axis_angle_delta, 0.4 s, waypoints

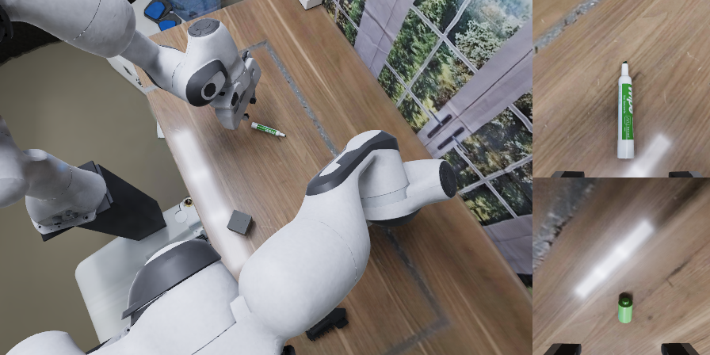R 661 -135 97, -30 36 -88, -76 -65 -1, 44. L 552 205 105, 19 -22 -96, -76 -65 0, 45. Camera 379 -216 855, 14 27 -95, 87 -48 0

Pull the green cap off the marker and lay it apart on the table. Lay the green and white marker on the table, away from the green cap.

right position: 0.0 -0.1 0.1; rotation: -0.81 0.23 0.54 0.3; gripper: 4.5
left position: 0.0 0.0 0.1; rotation: -0.01 0.67 0.75 0.5; gripper: 4.6
